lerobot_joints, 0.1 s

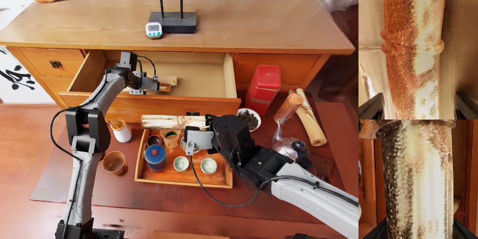R joints 45 79 55 -7 20 -68, 336 -56 197, 81 33 -49, 51 1 86, 48. L joints -6 151 140 -45 5 84, 635 228 46, 56 -15 -82, -83 -1 -56, 65. Camera 13 -1 698, 56 6 -83, 6 -100 -3
{"right_j1.pos": 44.8, "right_j2.pos": 79.3, "right_j3.pos": 55.4, "right_j4.pos": -7.2, "right_j5.pos": 19.8, "right_j6.pos": -68.1, "right_grip.pos": 49, "left_j1.pos": -5.8, "left_j2.pos": 151.1, "left_j3.pos": 140.5, "left_j4.pos": -44.7, "left_j5.pos": 5.2, "left_j6.pos": 84.5, "left_grip.pos": 66}

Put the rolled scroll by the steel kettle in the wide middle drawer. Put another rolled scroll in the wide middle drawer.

{"right_j1.pos": 44.8, "right_j2.pos": 79.3, "right_j3.pos": 55.4, "right_j4.pos": -7.2, "right_j5.pos": 19.8, "right_j6.pos": -68.1, "right_grip.pos": 39, "left_j1.pos": -5.6, "left_j2.pos": 151.8, "left_j3.pos": 143.1, "left_j4.pos": -45.7, "left_j5.pos": 6.6, "left_j6.pos": 85.6, "left_grip.pos": 66}
